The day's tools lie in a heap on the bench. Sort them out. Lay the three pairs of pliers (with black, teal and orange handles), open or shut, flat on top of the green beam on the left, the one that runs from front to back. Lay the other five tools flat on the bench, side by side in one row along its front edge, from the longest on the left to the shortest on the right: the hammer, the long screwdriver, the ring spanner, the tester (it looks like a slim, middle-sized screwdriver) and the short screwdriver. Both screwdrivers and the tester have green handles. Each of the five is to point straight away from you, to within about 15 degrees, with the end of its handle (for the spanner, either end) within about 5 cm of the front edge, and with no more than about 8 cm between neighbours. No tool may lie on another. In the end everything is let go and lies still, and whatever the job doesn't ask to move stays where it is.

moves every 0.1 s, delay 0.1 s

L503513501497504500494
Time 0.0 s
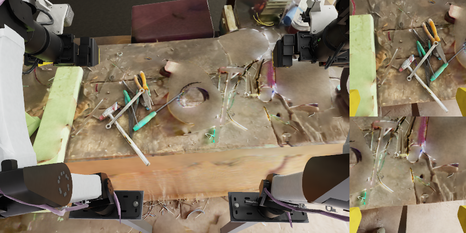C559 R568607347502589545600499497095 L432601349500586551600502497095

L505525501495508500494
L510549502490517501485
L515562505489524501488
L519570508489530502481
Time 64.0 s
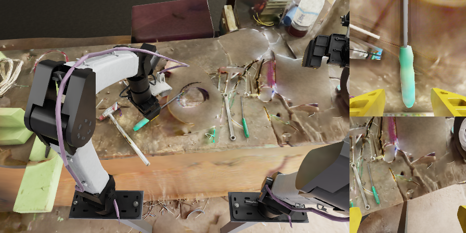C559 R585607342513589543596499473094 L466667351499600500566501425045

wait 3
L500508500
L500515500
L500524500
L501530501
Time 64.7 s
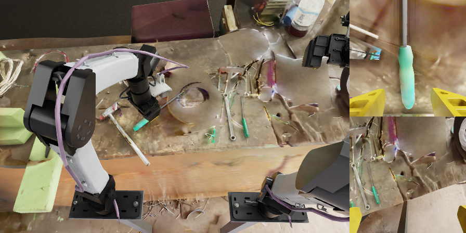C559 R585607342513589543596499473094 L466669351499600500566501425045

L501530503
L501529503
L502521504
L502514503
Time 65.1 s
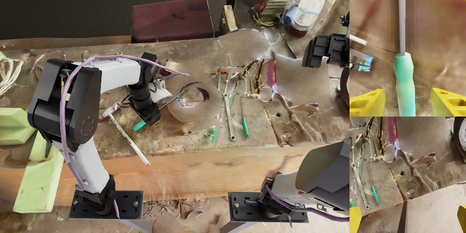C559 R585607342513589543596499473094 L466676350499600501566501425045

L501510502
L500509500
L500509499
L500508498497500501500
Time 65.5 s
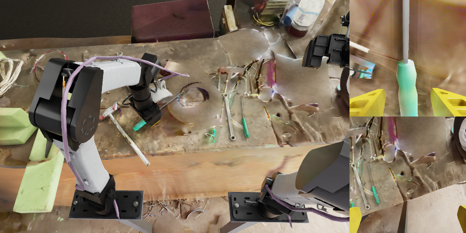C559 R585607342513589543596499473094 L467677352499600502566502425045

L500508498497500501500
L500504499
L500501500499500500460
L501499501500500500460
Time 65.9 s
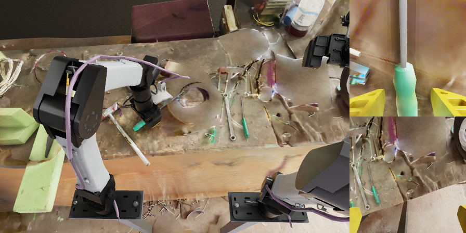C559 R585607342513589543596499473094 L466679351498600500566501425034

L501499501500500500478
L501499501500500500482
L501499501500500500482
L501499502501500500482
L501492502
L501486502
L502477507
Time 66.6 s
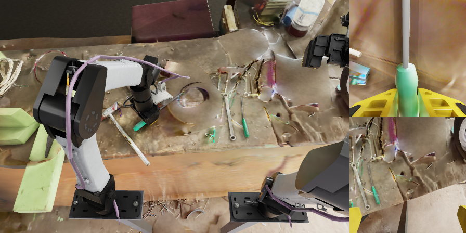C559 R585607342513589543596499473094 L466679351498600500566501425019

L503471510
L504468512
L504469509
L501479502
